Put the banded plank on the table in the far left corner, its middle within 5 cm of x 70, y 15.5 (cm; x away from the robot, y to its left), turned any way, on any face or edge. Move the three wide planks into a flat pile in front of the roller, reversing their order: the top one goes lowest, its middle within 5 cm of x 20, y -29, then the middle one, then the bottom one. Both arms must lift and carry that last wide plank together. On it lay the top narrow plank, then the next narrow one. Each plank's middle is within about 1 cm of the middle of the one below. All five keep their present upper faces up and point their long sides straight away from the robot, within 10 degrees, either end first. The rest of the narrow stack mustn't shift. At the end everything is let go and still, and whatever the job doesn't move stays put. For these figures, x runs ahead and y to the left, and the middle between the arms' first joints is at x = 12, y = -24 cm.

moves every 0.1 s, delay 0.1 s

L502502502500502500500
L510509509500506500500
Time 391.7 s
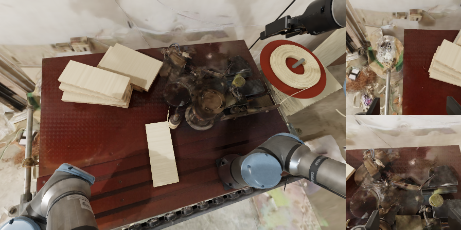C569 R585588350488588546598503521087 L377592298490589545597498525088

L522521518499513500500
L539534529498521500500
L558549538498529501500
L579562544497537501500
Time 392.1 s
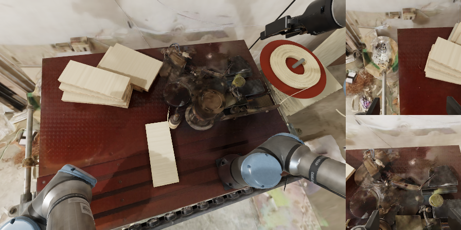C569 R585588350488588546598503521087 L382596302494589545599498516088

L601575543497544502500
L584561532498535501500
L601568525498540501500
L617576515497544502500
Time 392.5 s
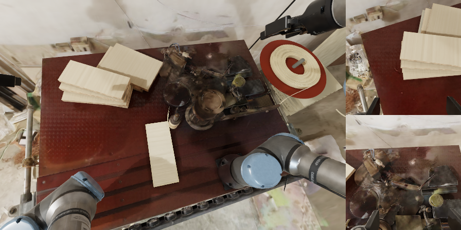C569 R585588350488588546598503521087 L402612312507590543599499485088

L596561509498535501500
L614570497498541502500
L626577481498545502500
L602562481498536502500
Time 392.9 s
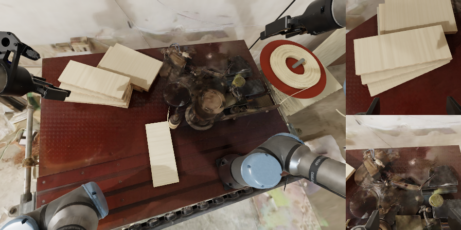C569 R585588350488588546598503521087 L427628315520591537588500453088

L614569465498541502500
L582550470499530501500
L593558454499534502500
L598562439499538502500
